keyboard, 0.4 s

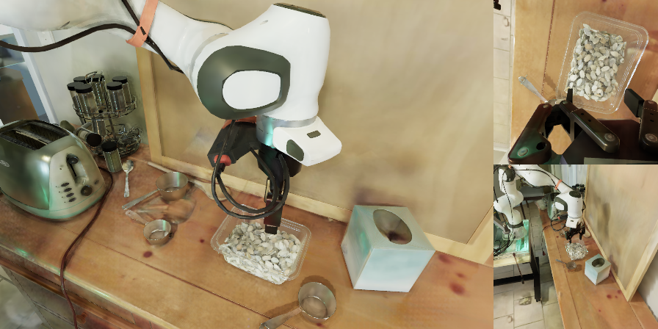R 66 380 381, -1 100 -1, 18 1 98, 75. Camera 528, 3 57 82, 100 -4 0

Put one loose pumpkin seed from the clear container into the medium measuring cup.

> a1 f35 s7 x55
